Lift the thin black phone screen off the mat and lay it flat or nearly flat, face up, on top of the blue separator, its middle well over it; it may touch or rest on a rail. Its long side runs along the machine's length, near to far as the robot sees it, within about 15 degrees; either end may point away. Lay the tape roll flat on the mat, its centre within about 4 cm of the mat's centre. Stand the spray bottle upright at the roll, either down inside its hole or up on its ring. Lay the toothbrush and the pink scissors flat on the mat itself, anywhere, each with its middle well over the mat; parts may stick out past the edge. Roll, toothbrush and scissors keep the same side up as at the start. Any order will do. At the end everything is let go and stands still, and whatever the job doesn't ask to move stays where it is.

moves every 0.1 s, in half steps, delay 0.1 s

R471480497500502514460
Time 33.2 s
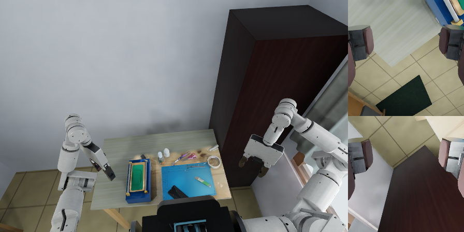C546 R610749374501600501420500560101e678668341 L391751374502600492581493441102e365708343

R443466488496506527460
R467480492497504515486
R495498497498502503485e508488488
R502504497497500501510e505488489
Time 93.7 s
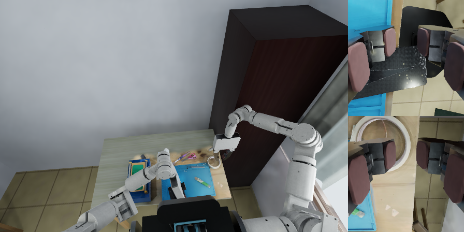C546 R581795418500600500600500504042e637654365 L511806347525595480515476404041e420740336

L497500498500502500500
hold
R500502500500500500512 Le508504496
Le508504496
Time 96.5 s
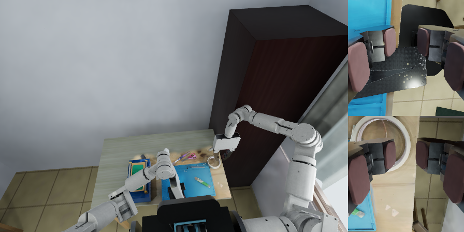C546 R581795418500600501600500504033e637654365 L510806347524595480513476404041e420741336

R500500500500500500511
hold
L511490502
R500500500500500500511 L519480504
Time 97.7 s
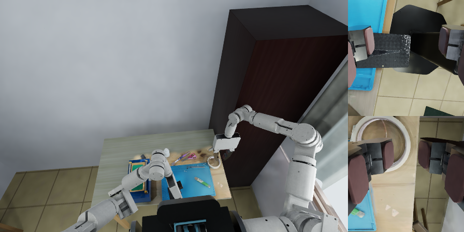C546 R581795418500600501600500504043e637654365 L505791344524596483526477406102e421737338

hold
R500500500500500500510
hold
hold
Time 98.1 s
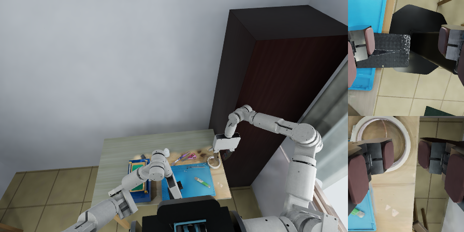C546 R581795418500600501600500504040e637654365 L506791344524596483525477406101e421737338

R500500500500500500506
R500500500500500500507
hold
hold
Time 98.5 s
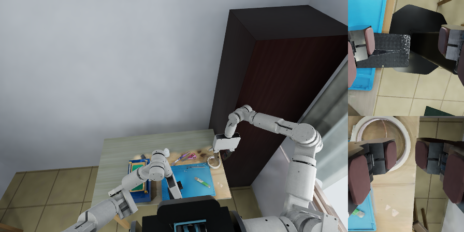C546 R581795418500600501600500504036e637654365 L506791344524596483526477406101e421737338

R500500500500500500510
hold
hold
R500500500500500500511
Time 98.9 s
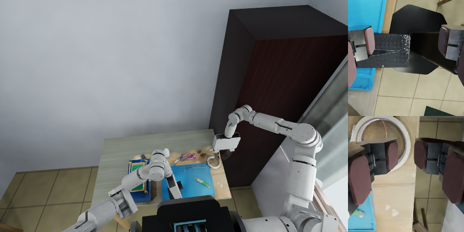C546 R581795418500600501600500504039e637654365 L506791344524596483526477406101e421737338

hold
hold
R500500500500500500507
hold
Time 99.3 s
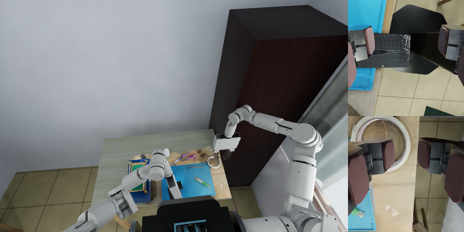C546 R581795418500600501600500504044e637654365 L505791344524596483526477406101e421737338

hold
R500500500500500500505
R500500500500500500508
hold
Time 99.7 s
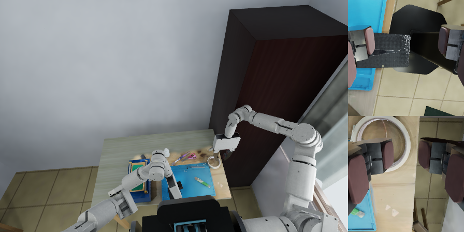C546 R581795418500600501600500504042e637654365 L505791344524596483526477406101e421737338

hold
R500500500500500500509
hold
hold
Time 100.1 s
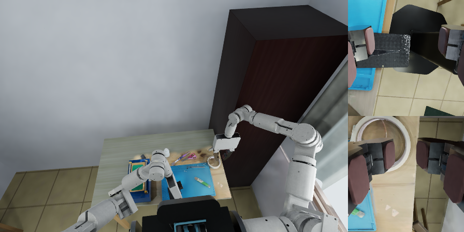C546 R581795418500600501600500504036e637654365 L505791344524596483526477406101e421737338

R500500500500500500512
hold
hold
R501500498500500500507
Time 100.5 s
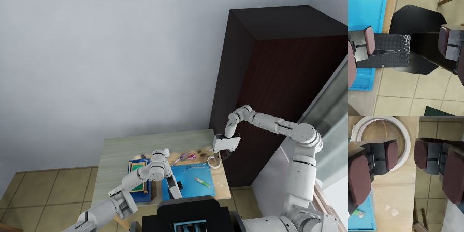C546 R581795418500600501600500504038e637654365 L505791344524596483526477406101e421737338

R500500500500500500506
hold
R500500500500500500505
R501500498500500500508
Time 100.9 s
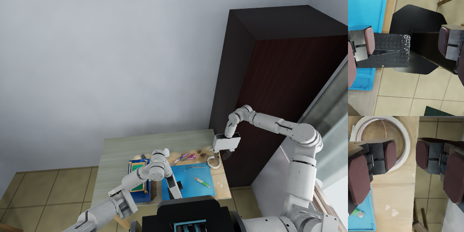C546 R581795418500600501600500504041e637654365 L505791344524596483526477406101e421737338

hold
hold
R500500500500500500511
hold
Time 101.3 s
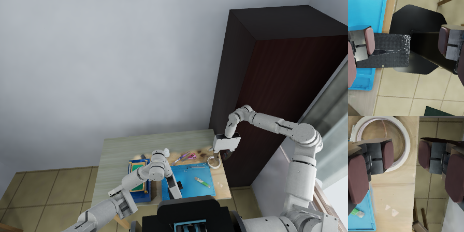C546 R581795418500600501600500504044e637654365 L505791344524596483526477406101e421737338

hold
R500500500500500500508
R500500500500500500505
hold
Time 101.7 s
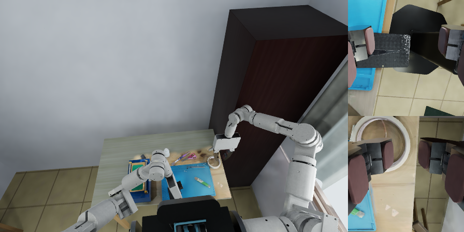C546 R581795418500600501600500504036e637654365 L505791344524596483526477406101e421737338

R500500500500500500505
R500500500500500500508
L500502500499498502500e502500501
L498504499498494503500e503500499
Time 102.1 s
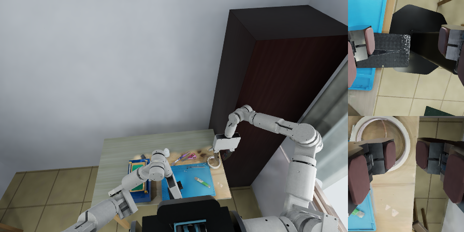C546 R581795418500600501600500504036e637654365 L505791344524596483526477406101e421737338

R500500500500500500512 L498504499498488503500e504502498
L498506496496480507500e506504495
L495510497494476508500e509504494
R500500500500500500508 L495512497494472508500e509506494
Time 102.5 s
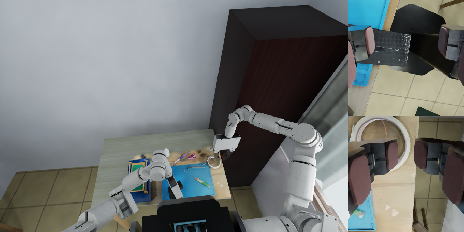C546 R581795418500600501600500504039e637654365 L505792344522596484538476410101e422737338

L496514495495466511500e512506493
L495512494494462513500e514504493
R499500502500500500507 L495512494494460513500e516506491
R500500500500500500506 L495514494494458513500e516506491
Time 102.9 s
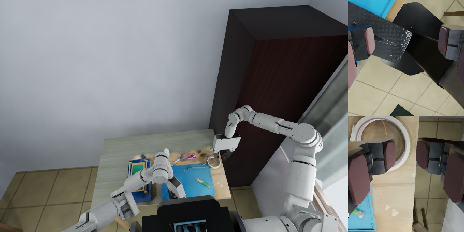C546 R581795418500600501600500504045e637654365 L503795343518597485565477428101e424739336

L493514493493456514500e517506490
L492514494494456515500e517506490
R500500500500500500512 L495514494495454514500e517506490
L493512493497454512500e515508488
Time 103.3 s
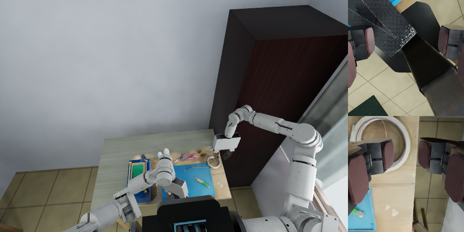C546 R581795418500600501600500504041e637654365 L502798342512598486588483456101e428740334

L493512493497456512500e515508488
R500500500500500500511 L495512494497456512500e516504491
L495510494498458513500e516504491
L495508494499462512500e516504491
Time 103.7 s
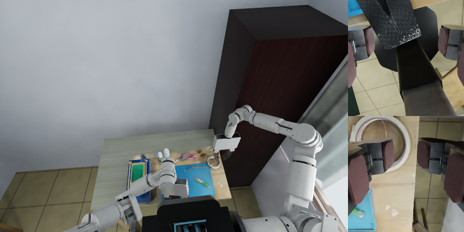C546 R581795418500600501600500504037e637654365 L500800341508599486598490485101e430741332

R500500500500500500508 L496506495499466509500e511504491
L495506497500468507500e510504492
L497504498500472507500e509504494
R500500500500500500506 L498504496500480507500e508502496
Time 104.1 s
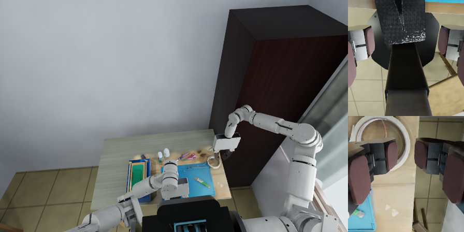C546 R581795418500600501600500504036e637654365 L499802341505599488599497511101e433742331

R500500500500500500508 L498502496499486504500e505502496
L498502499499492502500e502502497
Le498502499
R499500502500500500512
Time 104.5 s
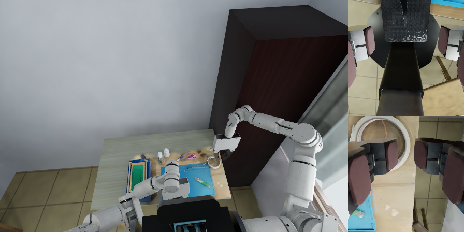C546 R581795418500600501600500504039e637654365 L498802340503599488598500520101e434742330

hold
hold
R500500500500500500510
hold
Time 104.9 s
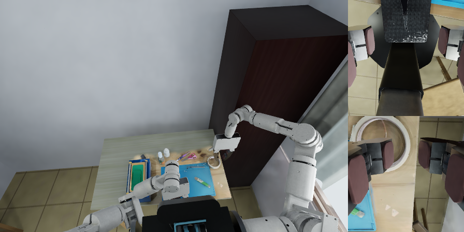C546 R581795418500600501600500504045e637654365 L498802340503599488598500520101e434742330

hold
R500500500500500500506
hold
hold
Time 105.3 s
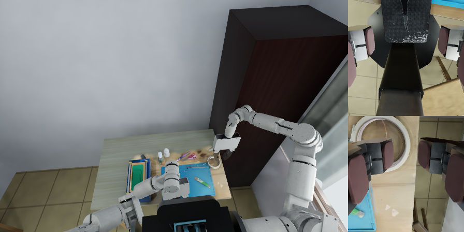C546 R581795418500600501600500504041e637654365 L498802340503599488598500520101e434742330

hold
R500500500500500500511
hold
hold
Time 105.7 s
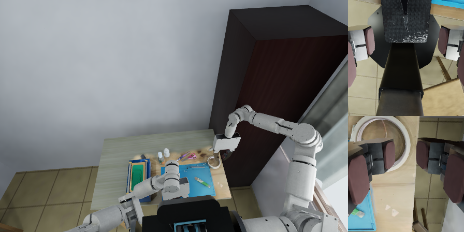C546 R581795418500600501600500504036e637654365 L498802340503599488598500520101e434742330

R500500500500500500510
hold
hold
R500500500500500500508
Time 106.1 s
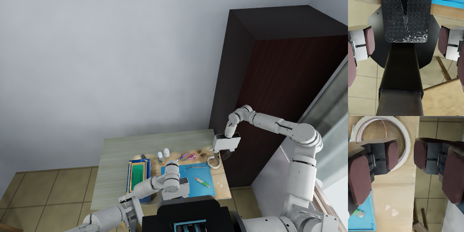C546 R581795418500600501600500504037e637654365 L498802340503599488598500520101e434742330

R500500500500500500506
hold
R500500500500500500506
R500500500500500500508
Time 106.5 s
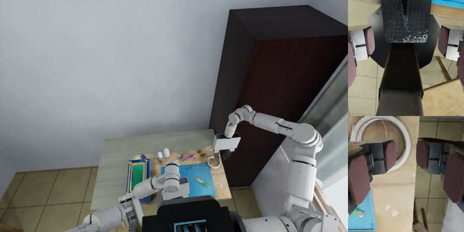C546 R581795418500600501600500504042e637654365 L498802340503599488598500520101e434742330

hold
hold
R500500500500500500512
hold
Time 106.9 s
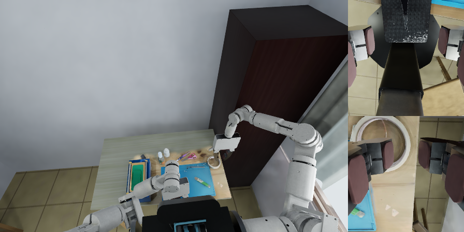C546 R581795418500600501600500504044e637654365 L498802340503599488598500520101e434743330

L501520498e496514488
R500500500500500500511 L502558494e491536467
L501566488e490540464
L498536489e492522480
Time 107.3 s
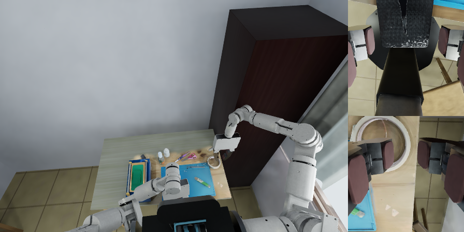C546 R581795418500600501600500504039e637654365 L499809340503599488598500520101e433746327

R500500500500500500506 L499508494
hold
hold
hold
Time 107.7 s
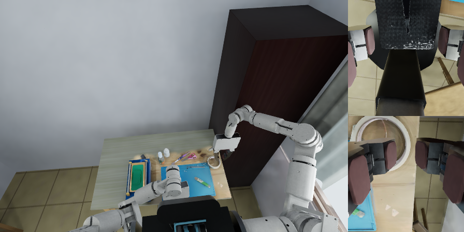C546 R581795418500600501600500504036e637654365 L498812338503599487598500520101e433748325

R500500500500500500510
hold
hold
R500500500500500500512
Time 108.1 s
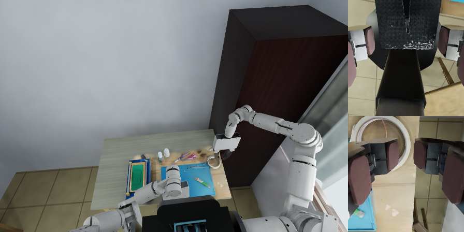C546 R581795418500600501600500504038e637654365 L498812338503599487598500520101e433748325

hold
hold
R500500500500500500507
R500500500500500500505
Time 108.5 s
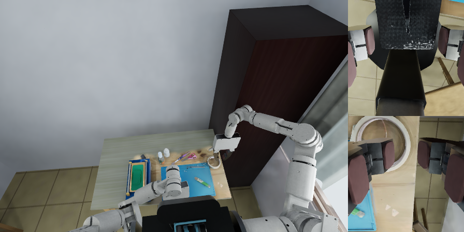C546 R581795418500600501600500504044e637654365 L498812338503599487598500520101e433748325

hold
hold
R500500500500500500510
L500500500500500500473
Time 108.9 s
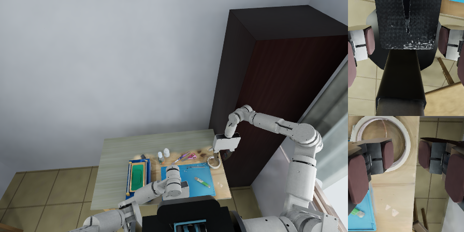C546 R581795418500600501600500504044e637654365 L498812338503599487598500520101e433748325

L500500500500500500473
R500500500500500500509
hold
hold
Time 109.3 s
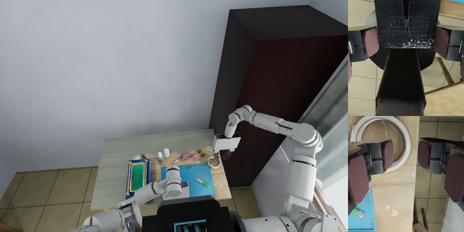C546 R581795418500600501600500504040e637654365 L498812338503599487598500520074e433748325

R500500500500500500506
R500500500500500500507
hold
hold
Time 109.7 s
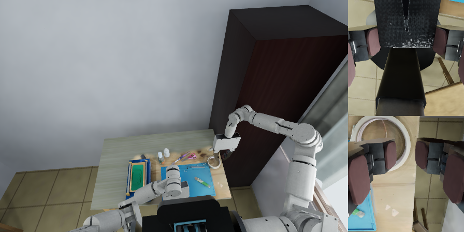C546 R581795418500600501600500504035e637654365 L498812338503599487598500520074e433748325

R500500500500500500511
hold
hold
R500500500500500500510
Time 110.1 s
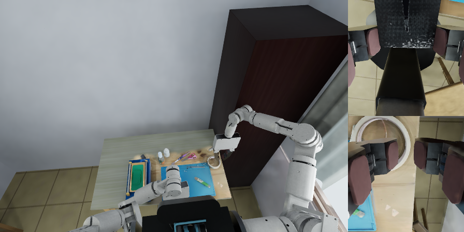C546 R581795418500600501600500504039e637654365 L498812338503599487598500520073e433748325

hold
hold
R501500498500500500506
R500500500500500500508
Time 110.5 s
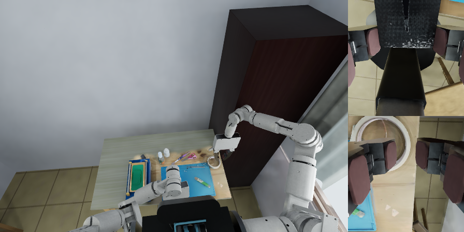C546 R581795418500600501600500504041e637654365 L498812338503599487598500520073e433748325

hold
hold
R500500500500500500511
hold
